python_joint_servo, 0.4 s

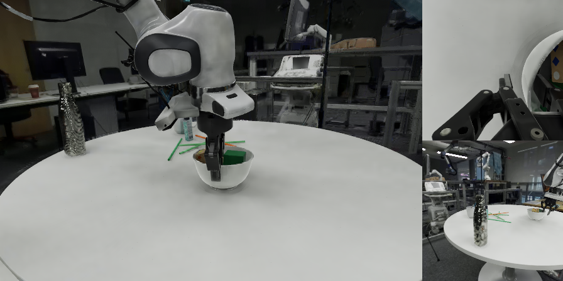R joints -26 21 3 -128 26 155 17, 536 -215 67, 19 11 -98, 87 44 22, 34. Camera 58 -562 314, 77 58 -28, 60 -80 -3
arm.servo_j([-0.449, 0.374, 0.049, -2.226, 0.459, 2.703, 0.288])
arm.gripper.move(0.034)

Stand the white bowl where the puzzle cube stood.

arm.servo_j([-0.447, 0.412, 0.055, -2.201, 0.460, 2.727, 0.280])
arm.gripper.move(0.000)
